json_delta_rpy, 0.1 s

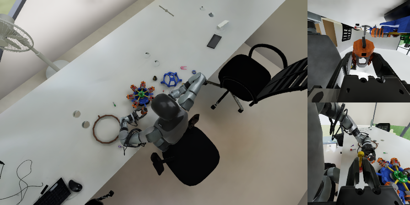R 130 -13 187, 16 97 -20, 99 -16 0, 6. L 193 55 99, -22 -96 -15, 97 -22 0, 44. Camera -76 196 1235, 23 -20 -95, -68 -74 -1

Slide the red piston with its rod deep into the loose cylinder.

{"right": {"position": {"x": 13.0, "y": 8.9, "z": -2.4}, "rotation": {"roll": 4.2, "pitch": -0.8, "yaw": -0.3}, "grip": 0.00}, "left": {"grip": 0.00}}
